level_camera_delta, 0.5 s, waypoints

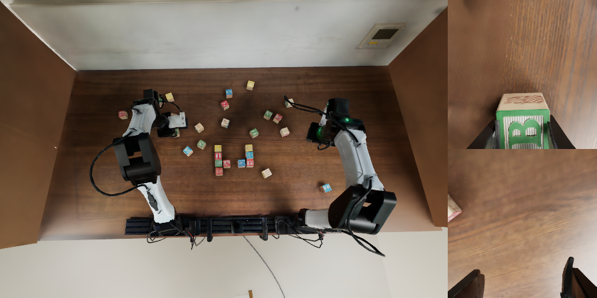R 367 803 299, 7 97 23, 96 -1 -29, 55. L -228 905 363, 25 97 3, 20 -2 -98, 29. Camera 933, 0 95 30, 100 0 0

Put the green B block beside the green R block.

R500500500500500500501 L502449511500500499471
